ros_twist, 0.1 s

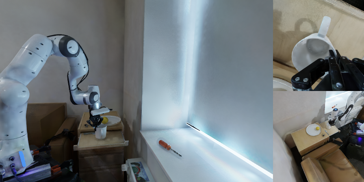R 549 115 87, 6 -2 -100, -96 27 -6, 8. Camera -208 -849 550, 79 60 -13, 61 -79 2

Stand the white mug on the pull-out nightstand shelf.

twist: {linear: {x: 0.006, y: 0.000, z: 0.001}, angular: {x: 0.01, y: -0.02, z: 0.00}}
gripper: {position: 0.048}
